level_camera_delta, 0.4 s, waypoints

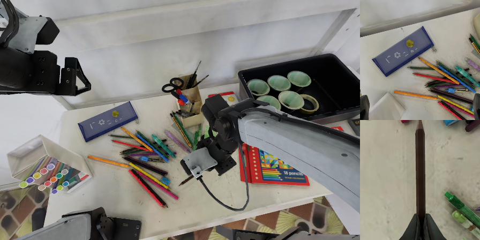R 53 504 129, -32 93 -20, -54 -1 84, 7. L -258 246 239, 3 88 48, 100 0 -6, 98. Camera 567, -4 86 51, 100 4 0

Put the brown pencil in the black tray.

R619454575513551495493 L500500500
